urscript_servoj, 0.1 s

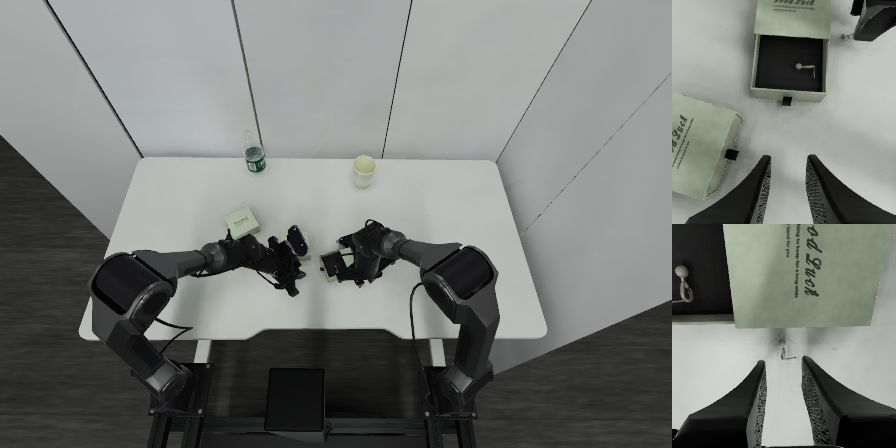R joints 36 111 -61 -1 47 14, 261 -119 33, -3 -2 -100, 37 -93 1, 24. L joints -34 100 -46 -50 20 77, 271 53 68, 20 -47 -86, -91 -41 1, 25. Camera -118 -26 941, 52 -2 -85, 1 -100 3
servoj([0.6212, 1.9338, -1.0582, -0.0203, 0.8267, 0.2455]) # right
rq_move(193) # right
servoj([-0.5897, 1.7471, -0.8044, -0.8699, 0.3537, 1.3462]) # left
rq_move(191) # left

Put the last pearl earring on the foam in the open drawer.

servoj([0.6167, 1.9734, -1.0796, -0.0183, 0.8003, 0.2422]) # right
rq_move(192) # right
rq_move(190) # left
